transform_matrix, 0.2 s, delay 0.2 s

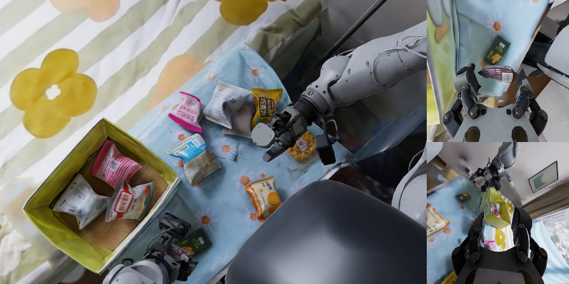R 264 -153 256, 0 100 -1, 58 1 82, 58. L 215 150 119, -3 -35 -94, -92 -36 16, 84. Camera 223 29 1179, 14 -12 -98, -66 -75 0
right matrix: -0.817 0.577 -0.003 0.264 0.002 0.007 1.000 -0.153 0.577 0.817 -0.006 0.256; gripper: 0.058
left matrix: 0.388 -0.921 -0.028 0.215 -0.868 -0.356 -0.347 0.150 0.310 0.159 -0.937 0.119; gripper: 0.084

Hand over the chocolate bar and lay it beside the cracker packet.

right matrix: -0.817 0.577 -0.005 0.264 0.000 0.008 1.000 -0.153 0.577 0.817 -0.007 0.256
left matrix: 0.355 -0.935 -0.013 0.209 -0.929 -0.352 -0.116 0.194 0.104 0.053 -0.993 0.078; gripper: 0.079
